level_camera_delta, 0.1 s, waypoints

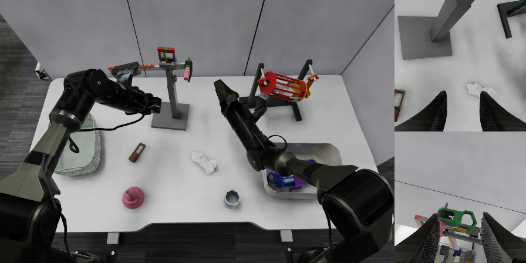R 61 590 442, -46 -11 88, 15 97 20, 39. L -127 607 385, 43 86 28, 90 -38 -22, 30. Camera 857, 0 89 46, 100 0 0

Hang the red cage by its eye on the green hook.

R512508499501500484501 L477544490495508511505
